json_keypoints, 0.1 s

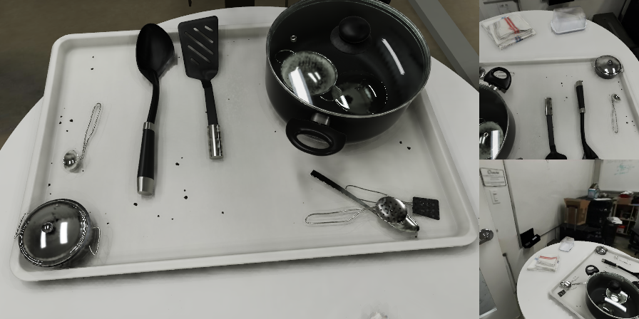R 423 -78 286, 79 0 -61, 1 -100 1, 74. Camera 901 0 539, -45 0 -89, 0 100 -1
{"arm": {"points": [327.6, -78.2, 358.9, 422.3, -30.8, 285.4, 423.7, -124.8, 286.7]}}

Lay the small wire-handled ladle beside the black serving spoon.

{"arm": {"points": [306.1, -60.1, 369.2, 397.4, -14.2, 290.8, 396.2, -108.1, 290.7]}}
